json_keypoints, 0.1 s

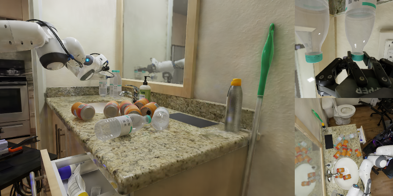R 935 55 211, 93 33 -17, -34 94 1, 31. Camera -294 -838 211, 92 38 -15, 38 -92 3
{"arm": {"points": [823.6, 14.7, 231.6, 943.4, 30.8, 210.8, 926.2, 78.8, 211.2]}}

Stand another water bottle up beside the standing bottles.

{"arm": {"points": [827.4, 13.2, 224.8, 942.5, 42.9, 205.2, 935.8, 61.9, 205.1]}}
